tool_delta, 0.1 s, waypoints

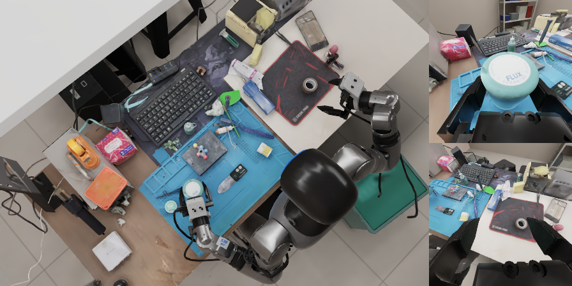R 327 999 356, -73 59 34, 45 5 89, 82. L -61 1120 101, -24 33 91, 97 1 25, 62. Camera 1201, 0 98 21, 100 0 0

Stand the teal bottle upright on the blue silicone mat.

R500500500 L488507489495498500459
